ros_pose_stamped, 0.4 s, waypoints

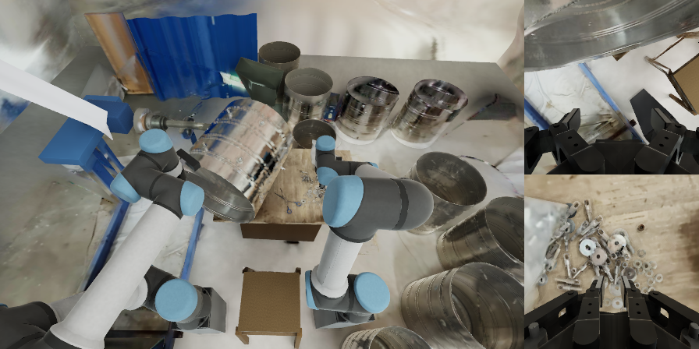R 506 -270 69, -4 -14 -99, -98 20 1, 21. L 324 310 310, 0 0 -100, -67 -74 0, 85. Camera -126 40 1070, 57 -2 -82, -3 -100 0
right_pose: {position: {x: 0.5063, y: -0.2699, z: 0.0695}, orientation: {x: 0.630, y: -0.773, z: 0.044, w: 0.059}}
right_gripper: {position: 0.0210}
left_pose: {position: {x: 0.3244, y: 0.3102, z: 0.3104}, orientation: {x: -0.933, y: 0.360, z: -0.001, w: 0.001}}
left_gripper: {position: 0.0849}

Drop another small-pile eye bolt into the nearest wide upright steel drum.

right_pose: {position: {x: 0.6311, y: -0.1943, z: 0.0689}, orientation: {x: 0.608, y: -0.790, z: 0.049, w: 0.064}}
left_pose: {position: {x: 0.3243, y: 0.3102, z: 0.3103}, orientation: {x: -0.933, y: 0.360, z: -0.001, w: 0.001}}
